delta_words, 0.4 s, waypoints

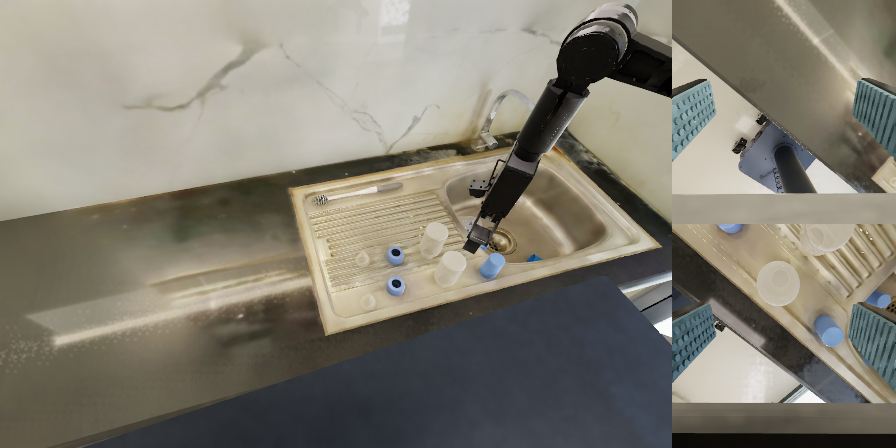R 279 517 372, -1 100 1, 54 0 84, 84. L -566 310 76, -9 96 27, 53 -18 83, 84. Base. Head -17 53. Camera 709, 0 79 61, 100 0 0

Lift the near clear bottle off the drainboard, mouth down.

R left 15 down 64 near 1 tipright 1 L right 0 tipaway 0 B500500500 E501500
